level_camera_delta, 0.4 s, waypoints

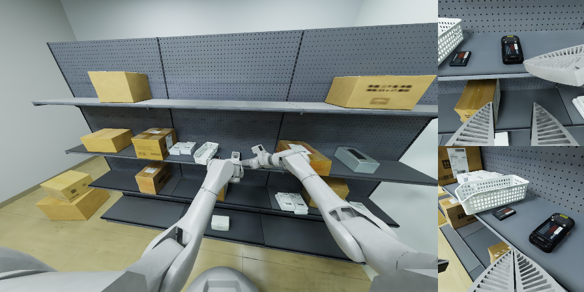R 160 504 718, -53 53 66, 78 0 63, 0. L 107 516 638, 17 63 76, 98 0 -22, 56. Base. Camera 592, 0 46 89, 100 0 0

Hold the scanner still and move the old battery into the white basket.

R500500500 L500500500500500500501 B517491505
